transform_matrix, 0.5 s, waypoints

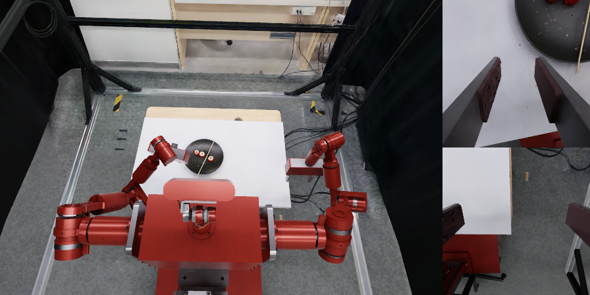R 315 -405 126, -1 0 -100, 0 -100 0, 94. L 402 164 125, 24 -7 -97, -26 -97 0, 31. Camera -157 -42 1257, 49 -1 -87, 2 -100 2
right matrix: 1.000 0.002 -0.014 0.315 0.002 -1.000 -0.001 -0.405 -0.014 0.001 -1.000 0.126; gripper: 0.094
left matrix: 0.935 -0.261 0.240 0.402 -0.253 -0.965 -0.065 0.164 0.249 0.000 -0.969 0.125; gripper: 0.031

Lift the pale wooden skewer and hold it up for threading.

right matrix: 1.000 0.000 -0.013 0.315 0.000 -1.000 -0.002 -0.405 -0.013 0.002 -1.000 0.126
left matrix: 0.882 -0.345 0.322 0.407 -0.324 -0.939 -0.117 0.060 0.343 -0.001 -0.939 0.100; gripper: 0.030
